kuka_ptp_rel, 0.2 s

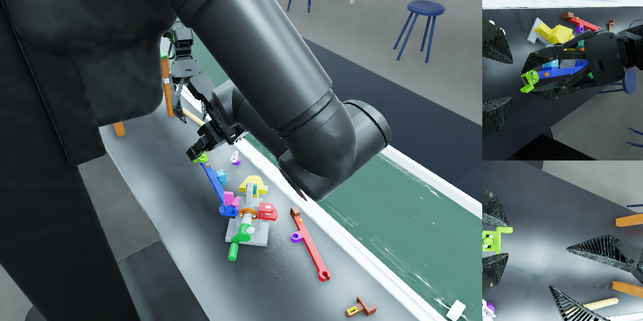R joints -29 -37 85 -124 -9 49 23, 144 66 103, -12 57 -81, 98 18 -2, 35. L joints -38 75 -88 -114 14 -9 -40, 169 131 161, -25 -70 -67, -94 34 0, 44. Camera -169 -601 717, 42 62 -66, 83 -56 0

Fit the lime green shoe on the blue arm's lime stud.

R: PTP_REL {A1 -5.45, A2 0.97, A3 3.83, A4 3.08, A5 2.20, A6 -5.30, A7 7.22}
R: GRIP(0.0)
L: GRIP(44.8)
